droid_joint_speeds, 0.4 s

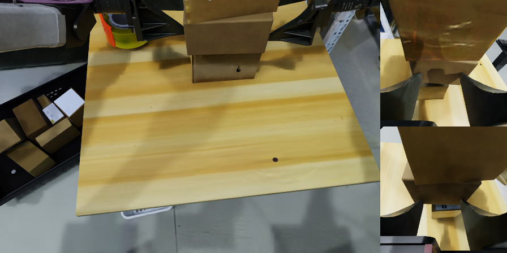R joints 0 126 108 -60 -76 -87, 453 -150 169, 4 97 -23, 99 0 17, 69. L joints -15 126 86 38 76 -5, 455 18 178, -1 -100 -1, -99 1 12, 69. Camera 53 -16 528, 44 3 -90, 2 -100 -3

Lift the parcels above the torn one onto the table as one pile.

[0.03, -0.56, -0.80, 0.60, 0.04, 0.36, 0.21, -0.02, -0.32, -0.42, 0.08, 0.04, 0.04, 0.21]
